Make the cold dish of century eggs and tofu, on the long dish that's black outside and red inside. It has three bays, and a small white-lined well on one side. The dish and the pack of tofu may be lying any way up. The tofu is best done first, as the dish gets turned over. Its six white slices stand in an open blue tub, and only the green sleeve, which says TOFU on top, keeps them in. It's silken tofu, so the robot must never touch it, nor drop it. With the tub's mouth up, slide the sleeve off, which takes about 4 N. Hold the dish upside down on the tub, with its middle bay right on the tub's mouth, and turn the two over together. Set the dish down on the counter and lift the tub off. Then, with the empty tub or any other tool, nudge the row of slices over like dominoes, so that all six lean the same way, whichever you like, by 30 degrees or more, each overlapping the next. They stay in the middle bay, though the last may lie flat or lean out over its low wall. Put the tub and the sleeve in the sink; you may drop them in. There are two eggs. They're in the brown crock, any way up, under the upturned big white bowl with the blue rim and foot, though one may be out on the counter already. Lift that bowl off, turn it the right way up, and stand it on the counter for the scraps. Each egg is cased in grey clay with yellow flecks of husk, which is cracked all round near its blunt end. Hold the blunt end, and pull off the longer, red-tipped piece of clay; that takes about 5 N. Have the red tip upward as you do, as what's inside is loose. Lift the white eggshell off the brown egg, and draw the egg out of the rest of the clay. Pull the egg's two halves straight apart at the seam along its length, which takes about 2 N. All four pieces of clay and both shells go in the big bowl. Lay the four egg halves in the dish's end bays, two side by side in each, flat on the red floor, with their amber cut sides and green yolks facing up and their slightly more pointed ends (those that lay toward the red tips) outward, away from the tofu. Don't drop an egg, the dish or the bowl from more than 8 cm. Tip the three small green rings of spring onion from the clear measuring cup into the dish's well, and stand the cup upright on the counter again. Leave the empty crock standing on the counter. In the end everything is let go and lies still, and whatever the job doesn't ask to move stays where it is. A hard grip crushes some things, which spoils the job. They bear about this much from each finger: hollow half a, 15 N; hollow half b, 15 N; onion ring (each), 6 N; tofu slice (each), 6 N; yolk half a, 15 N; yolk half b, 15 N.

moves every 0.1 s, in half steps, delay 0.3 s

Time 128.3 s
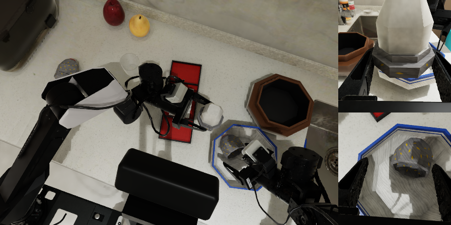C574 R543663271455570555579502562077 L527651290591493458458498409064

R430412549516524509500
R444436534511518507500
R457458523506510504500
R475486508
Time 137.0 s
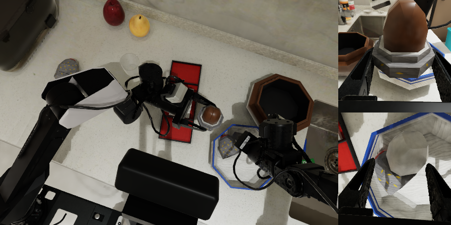C574 R551669280489589544581534453061 L527651290591493458458498409064

R500468513480524515500
R500474513478526516500
R504480511476528516500
R504484511476528516500
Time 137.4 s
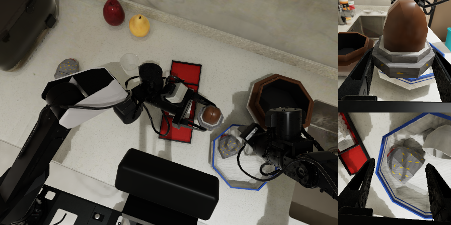C574 R551661281488592538571535438061 L527651290591493458458498409064

R506484511475528515500
R506486511475528515500 L505508503500492500490
R504486511476528516500 L510514505500484500490
R504486511476528516500 L531528498498476501490
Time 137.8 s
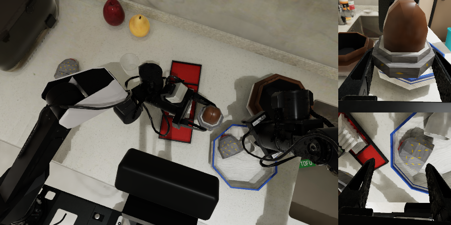C574 R551655283482595526552532421061 L527651290591493458458498409064

R506486511475528515500 L554540490497470503490
R506490511477526512500 L568540475497474503490
R505494509480522511500 L570532470498480501490
R504496507482518510500 L573520472499484498490
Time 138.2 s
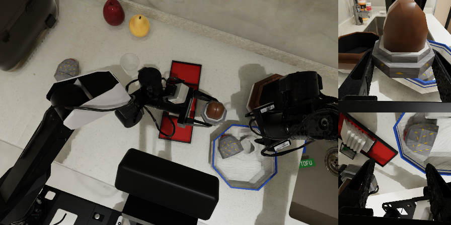C574 R551649285475596515532523408061 L531653294596493473473500404064

R504502505487510506500 L544510481502492499490
R504500507488514508500 L540510480500494500490
R504496505483520512500 L544508485500490500490
R507494508484518509500 L542512486500492500490
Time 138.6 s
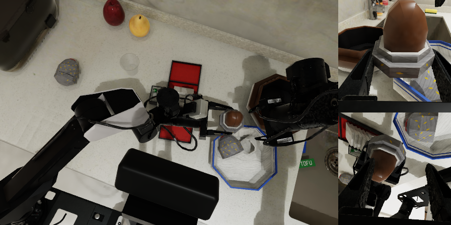C574 R551646286469595508517514402061 L544659290599494488488499401064

R501504510484518508500 L528512482
R496514508482518510500 L514508491
R493528504487510506500 L506502498
R494534502494504502500
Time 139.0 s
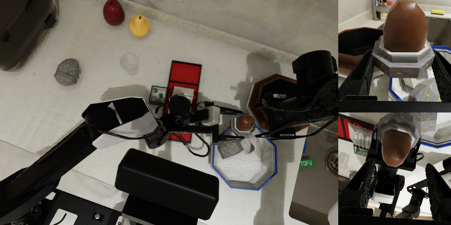C574 R551643287463593504505506400061 L551661288600494494494499400064

R494530500 L501504497
R494522496496502501500 L501504497
R495516497 L501504497
R493514498
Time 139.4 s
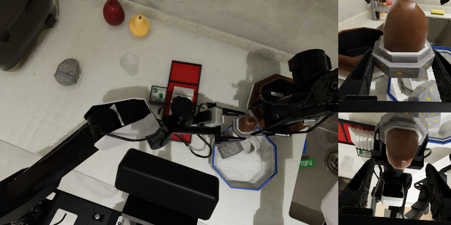C574 R549647288460592501498500400061 L552661288600494494494499400064

R493516498
R492516496
R495510497
R497504497
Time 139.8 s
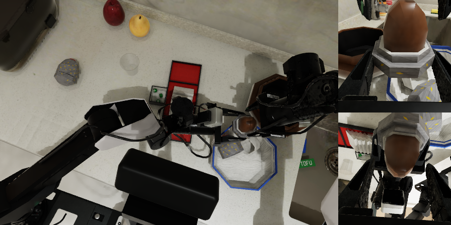C574 R548650288460592501497500400061 L552661288600494494494499400064

hold
hold
hold
R499506498
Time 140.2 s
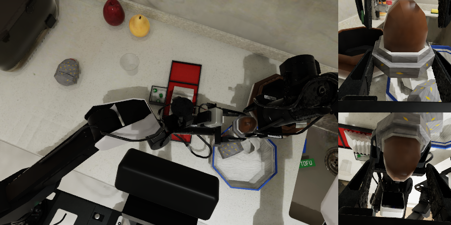C574 R548651288460592500497499400061 L552661287600494494494499400064

R499508498498500501500
R498512501496502501500
R498516501
R498514501
R499512498
R500508500496500501495
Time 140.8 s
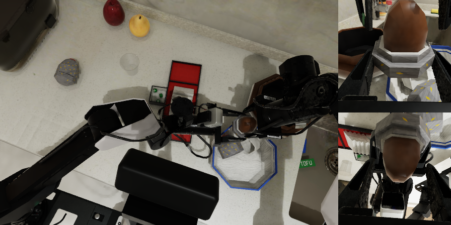C574 R547652288460591501497499400061 L552661287600494494494499400064

R500506500496500501495
R500506500498500501494
R500504500498500501494
R502502499500500500494
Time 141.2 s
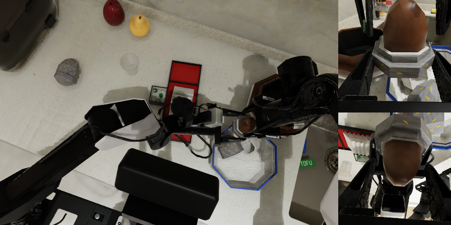C574 R547653288459591500496498400058 L552661287600494494494499400064

R500502500500500500494
R500500500500500500494
R500500500500500500494
R500500500500500500494
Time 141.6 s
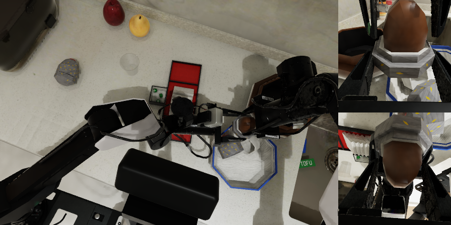C574 R547654288459591499496498400050 L552661287600494494494499400064

R500500500500500500494
R500500500500500500494
R500500500500500500494
R500500500500500500495
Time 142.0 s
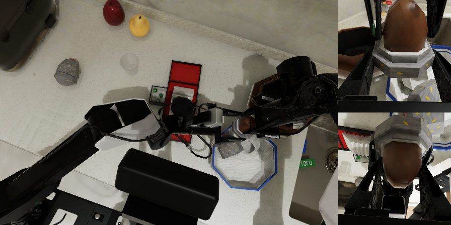C574 R547654288459591499496498400041 L552661287600494494494499400064

R500500500500500500495
R500500500500500500507
hold
hold
